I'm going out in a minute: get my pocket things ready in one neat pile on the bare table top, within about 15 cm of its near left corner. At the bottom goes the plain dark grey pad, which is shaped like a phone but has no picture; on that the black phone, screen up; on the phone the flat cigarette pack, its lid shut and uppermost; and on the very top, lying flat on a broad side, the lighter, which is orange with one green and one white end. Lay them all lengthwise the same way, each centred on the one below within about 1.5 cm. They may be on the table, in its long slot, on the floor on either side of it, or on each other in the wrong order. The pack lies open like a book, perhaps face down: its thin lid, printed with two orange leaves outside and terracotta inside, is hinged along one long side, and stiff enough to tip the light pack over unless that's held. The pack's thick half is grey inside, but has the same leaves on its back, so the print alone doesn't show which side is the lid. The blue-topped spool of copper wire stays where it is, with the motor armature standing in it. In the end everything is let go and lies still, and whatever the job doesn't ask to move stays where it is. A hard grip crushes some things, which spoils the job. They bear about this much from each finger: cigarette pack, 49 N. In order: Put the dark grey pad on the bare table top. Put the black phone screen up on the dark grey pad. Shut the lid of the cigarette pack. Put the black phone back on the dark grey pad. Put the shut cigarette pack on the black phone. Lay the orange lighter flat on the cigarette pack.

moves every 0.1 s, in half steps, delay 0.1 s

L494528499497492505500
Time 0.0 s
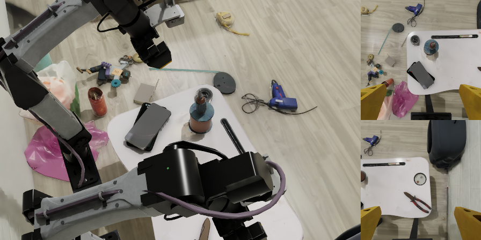C558 R525681311543589516537498407094 L489682416539591515537499407094

L490558498493484507500
L485576496491478509500
L483574495493474507500
L481568495495472507500
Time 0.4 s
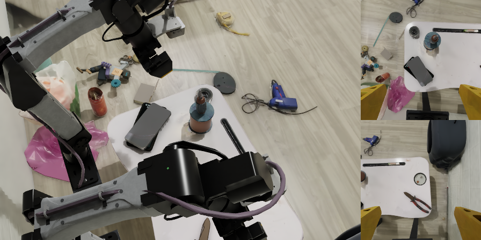C558 R525681311543589516537498407094 L488695415531594511544496410094

L481568495495470507500
L481570497495470507500
L483572497495470507500
L483572497495470507500
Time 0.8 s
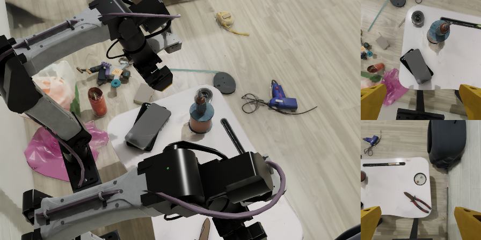C558 R525681311543589516537498407094 L484709415523597510557495418094

L483572497495472507500
L481572497495472507500
L483574497495472509500
L483576497495470509500
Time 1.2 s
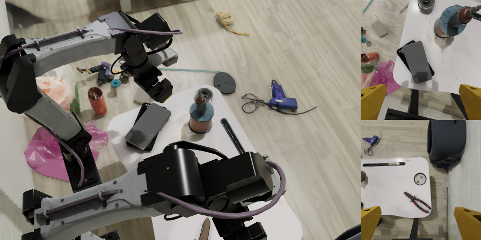C558 R525681311543589516537498407094 L481723414517598508567495426094

L486578498494470511500
L483584497492470513500
L483582497494472511500
L486556498497480509500
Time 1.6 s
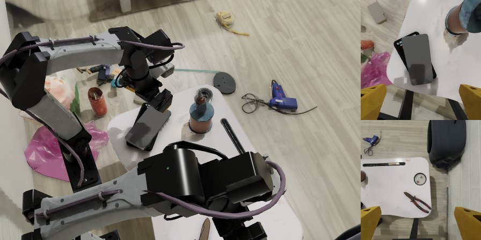C558 R525681311543589516537498407094 L479737414510599505577496437094

L490546500497482507500
L494542503499484504500
L492548501499486506500
L490540500499488506500
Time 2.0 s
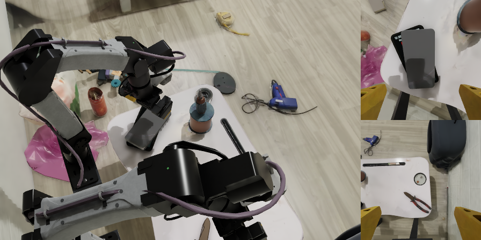C558 R525681311543589516537498407094 L477744414507600503582496442094

L494532501501492504500
L496526503502494502500
L497524505
L496522503
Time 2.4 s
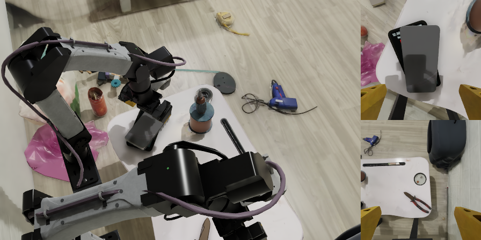C558 R525681311543589516537498407094 L477749414506600503583497445094

L497522505
L496522503
L496520503
L496514503
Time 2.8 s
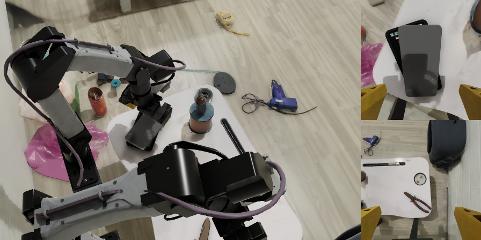C558 R525681311543589516537498407094 L476752413506600503583497445094

L497508505
L497506505
L499504504
L497504505
L499504504
L499504504
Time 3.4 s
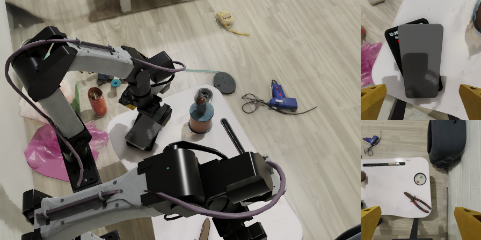C558 R525681311543589516537498407094 L476753414505600503584497445094

L498502502
hold
hold
hold
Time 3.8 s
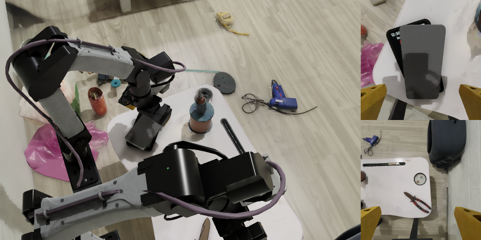C558 R525681311543589516537498407094 L476753414505600504584498446094

hold
L500530500
L502560498
L493552493
L488542490495500507500
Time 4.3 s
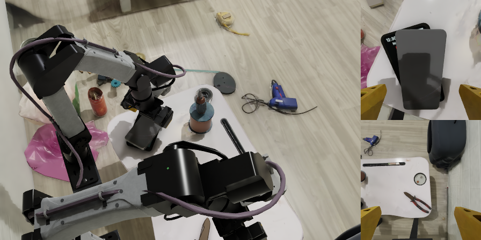C558 R525681311543589516537498407094 L476760414505600504584498446094

L500532498
L502524498
L497514494
hold
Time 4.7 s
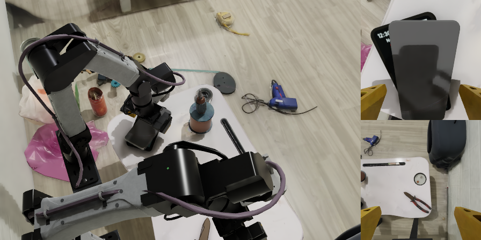C558 R525681311543589516537498407094 L476764414504600504584498446094

hold
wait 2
L502504500
L502508500
R487516522498494502500 L500512498
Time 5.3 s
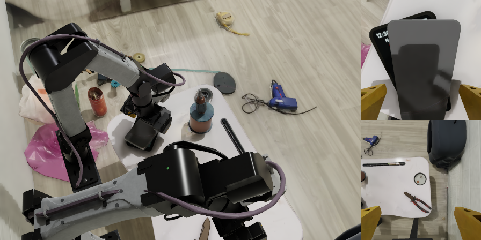C558 R525681311543589516537498407094 L476765414505600504584498446094

R477530544496490503500 L497514496
R469538560496486503500 L497516496
R465532558498490498500 L500516498
R464530556498492498500 L500510498
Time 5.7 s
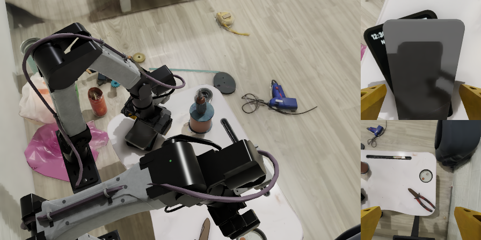C558 R521688320537591518547498412094 L476767414505600504584498446094

R466532556498492498500 L498506498
R468532556496492499500 L500502498
R468534556496494501500
R468534556498494500500
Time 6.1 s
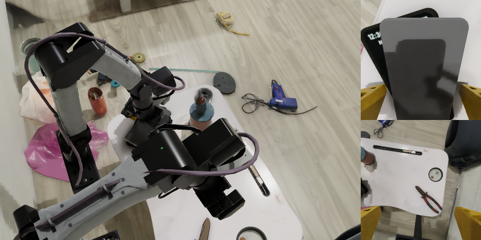C558 R514695330533593518556497417094 L476768414504600504584498446094

R470534555498494498500
R468534556498494498500 L500500498500502500460
R471534557498494500500 L500500498500502500460
R471536557496494501500 L498500500500500500460
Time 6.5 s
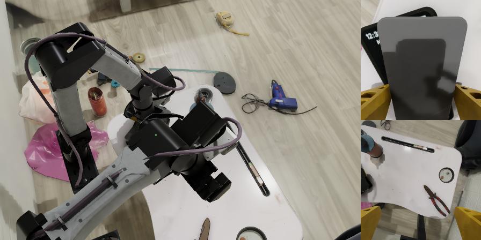C558 R508702341530593519563496422094 L476768414504600504584498446076

R473542561496492503500 L498500500500500500460
R473544561494492503500 L498500500500500500460
R471544561494492503500
R474540555496494501500 L507472509503502495490
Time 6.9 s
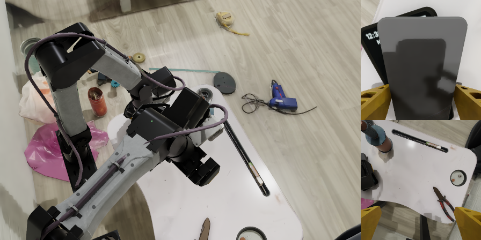C558 R503709351526595519570495428094 L476768414504600504584498446076

R477536550496494501500 L515444518507502491490
R482528541498496500500 L524426527508504487490
R479532548496494501500 L518430552510512486490
R474538555496492503500 L505440572510522488490
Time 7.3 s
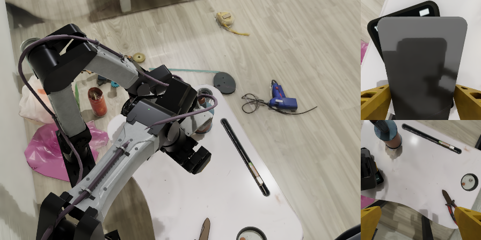C558 R499715359523595518574495433094 L475763414504600504583499445076

R469544562494490503500 L482454582507530493490
R467546564496490503500 L474460581505540495490
R468542566496488503500 L477460585505544493490
R468540566496488503500 L479462584505548491490
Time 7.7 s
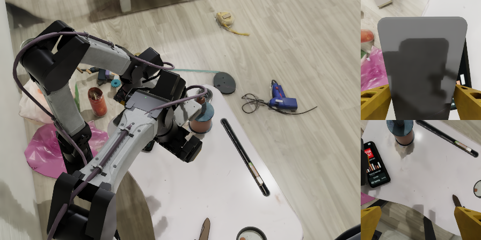C558 R493723369519597517580495440094 L467760425502600503577501437076

R468538570498488502500 L478466582503550491490
R470530578502488502500 L474470579499550494490
R470524582504488501500 L476470581501550494490
R469522584504488501500 L479464586503550491490
